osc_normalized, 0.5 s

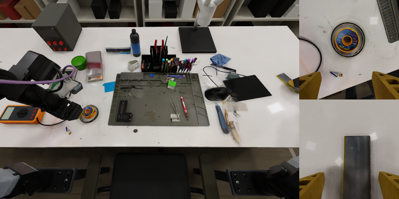R 433 -724 40, 47 25 -85, 39 -92 -5, 69. L 239 303 117, 15 -6 -99, -42 -91 -1, 63. Camera 61 -3 542, 46 2 -89, 1 -100 -1

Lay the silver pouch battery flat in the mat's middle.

[-0.015, 0.009, -0.125, 0.013, 0.011, -0.014, -0.50, 0.000, 0.000, 0.000, 0.000, 0.000, 0.000, -0.35]
